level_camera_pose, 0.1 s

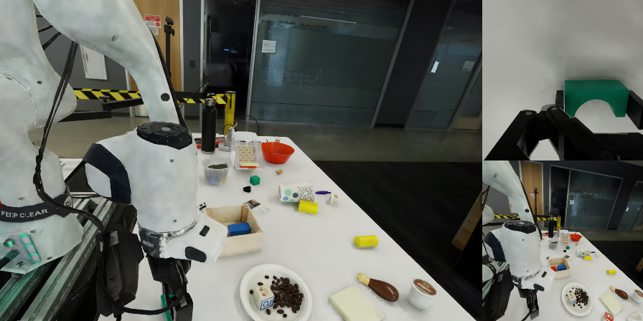R -89 438 288, 0 100 0, -51 0 86, 65. Camera 463, 4 40 91, 100 -9 0
R478609322500600500449500586065

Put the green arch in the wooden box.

R478609322500600500449500586025
